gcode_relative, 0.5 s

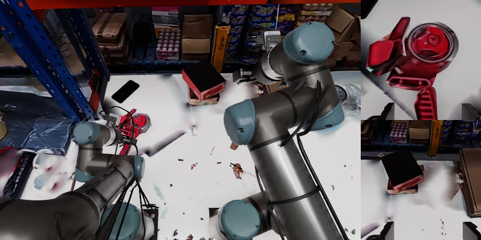R 375 -238 428, 50 0 -86, 2 -100 1, 87. L 366 244 71, 39 -17 -90, -33 -94 3, 87. Camera -103 -7 950, 54 0 -84, -2 -100 -1

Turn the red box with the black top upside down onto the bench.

T2 G91 G1 X111.5 Y-74.1 Z32.9 A4.2 B-8.4 C-16.6 S87.6
